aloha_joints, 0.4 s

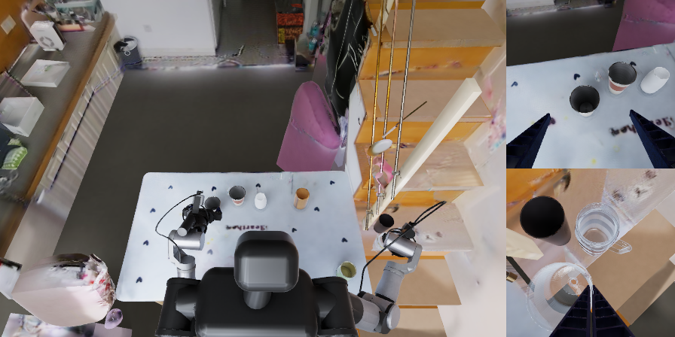R joints -5 -40 -32 -81 -31 72 -78, 313 -639 90, 38 -33 -86, -65 -76 1, 4. L joints -8 8 8 -137 15 83 93, 442 224 244, 80 -12 -58, -14 -99 0, 103. Camera -125 -9 1427, 54 2 -84, 0 -100 -2
[-0.141, 0.145, 0.146, -2.388, 0.259, 1.451, 1.625, 1.00, -0.095, -0.698, -0.565, -1.416, -0.544, 1.253, -1.368, 0.04]

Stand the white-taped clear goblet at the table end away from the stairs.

[-0.099, 0.204, 0.077, -2.386, 0.311, 1.384, 1.626, 1.00, -0.049, -0.711, -0.612, -1.552, -0.620, 1.354, -1.369, 0.00]
